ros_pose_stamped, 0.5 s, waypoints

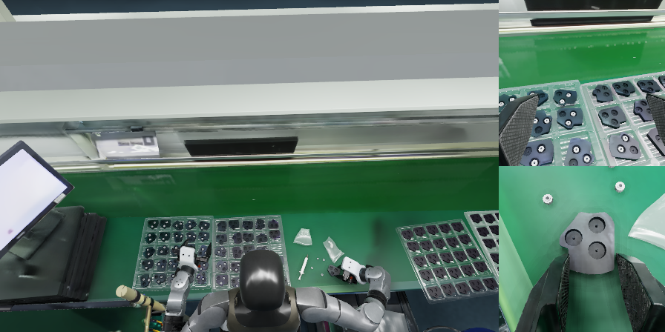R 142 -320 11, 31 58 -76, 89 -46 1, 33. L 234 219 147, 93 -24 -27, -23 -97 5, 82. Camera -128 38 1177, 56 -1 -83, -3 -100 -1
right_pose: {position: {x: 0.1421, y: -0.3199, z: 0.0109}, orientation: {x: -0.800, y: -0.488, z: -0.300, w: 0.178}}
right_gripper: {position: 0.0327}
left_pose: {position: {x: 0.2339, y: 0.2188, z: 0.1474}, orientation: {x: 0.794, y: -0.079, z: 0.596, w: 0.090}}
left_gripper: {position: 0.0822}

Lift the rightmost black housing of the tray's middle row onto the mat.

right_pose: {position: {x: 0.1400, y: -0.3207, z: 0.0098}, orientation: {x: -0.802, y: -0.485, z: -0.298, w: 0.178}}
right_gripper: {position: 0.0477}
